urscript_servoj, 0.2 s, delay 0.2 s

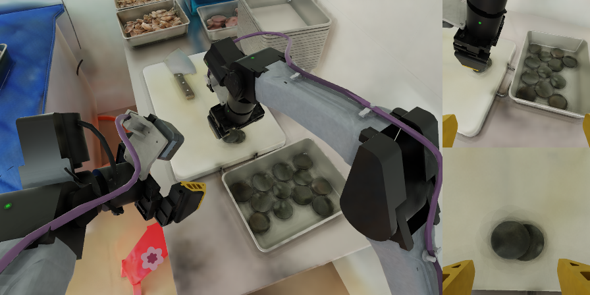R joints 35 136 125 -58 7 3, 456 70 93, 37 11 -92, 50 -86 10, 60. L joints 14 54 46 -42 51 42, 254 158 218, 57 -67 -48, -75 -66 2, 93. Camera 27 81 593, 58 3 -81, 3 -100 -1
servoj([0.6191, 2.3661, 2.1804, -1.0154, 0.1250, 0.0511]) # right
rq_move(92) # right
servoj([0.2371, 0.9427, 0.8041, -0.7372, 0.8973, 0.7266]) # left
rq_move(0) # left

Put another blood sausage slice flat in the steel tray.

servoj([0.6012, 2.4452, 2.1938, -0.9591, 0.0750, 0.0510]) # right
rq_move(99) # right
